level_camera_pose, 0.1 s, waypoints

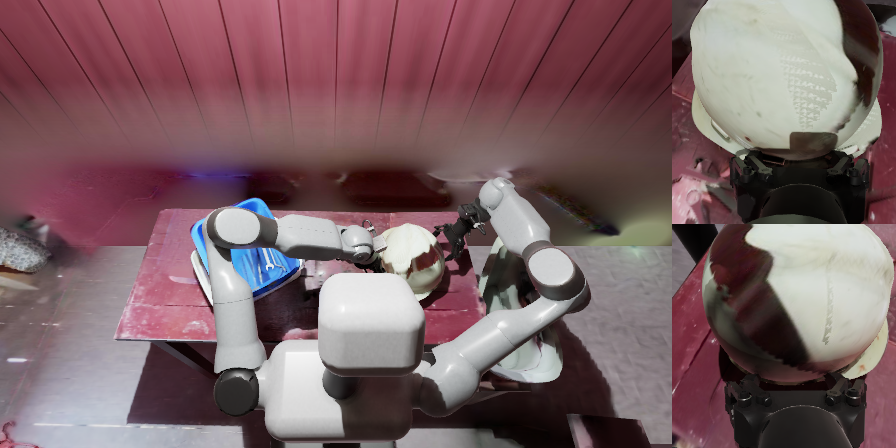R 374 1101 595, -38 91 -16, -39 0 92, 87. L 195 1114 519, 46 88 13, 29 -1 -96, 87. Camera 1178, 2 84 54, 100 -2 0
R594775399462591484461500592087 L549779380546588513529499404087

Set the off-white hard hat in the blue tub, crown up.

R584766399461591483460500592087 L543770383547587514530499405087
